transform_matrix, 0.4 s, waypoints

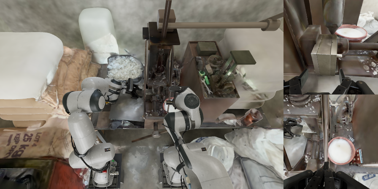R 320 -235 393, 48 0 -88, -2 -100 -2, 1. L 556 -21 149, 0 -87 -50, -100 0 0, 74. Camera -171 -8 1266, 54 -1 -84, -1 -100 0
right matrix: 0.878 -0.019 0.478 0.320 -0.024 -1.000 0.004 -0.235 0.478 -0.015 -0.878 0.393; gripper: 0.001
left matrix: -0.004 -1.000 0.001 0.556 -0.499 0.001 -0.867 -0.021 0.867 -0.004 -0.499 0.149; gripper: 0.074

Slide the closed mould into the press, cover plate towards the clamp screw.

right matrix: 0.871 -0.007 0.491 0.319 -0.005 -1.000 -0.005 -0.240 0.491 0.002 -0.871 0.388; gripper: 0.000
left matrix: -0.001 -1.000 -0.005 0.556 -0.497 0.005 -0.868 -0.020 0.868 0.001 -0.497 0.149
